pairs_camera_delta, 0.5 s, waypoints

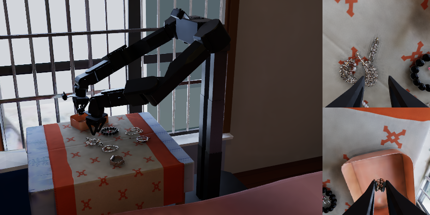R -444 24 2015, -12 96 27, -52 -29 80, 17. L -326 120 1843, -13 91 40, 41 -32 85, 37. Base. Camera 795, 0 -94 -34

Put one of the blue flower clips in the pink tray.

R: position x=-10 y=+27 z=+19 rotation rx=+0.5 ry=+0.8 rz=+0.5 grip=-4 | L: position x=+0 y=+7 z=-4 rotation rx=-0.4 ry=-0.5 rz=-0.7 grip=+1
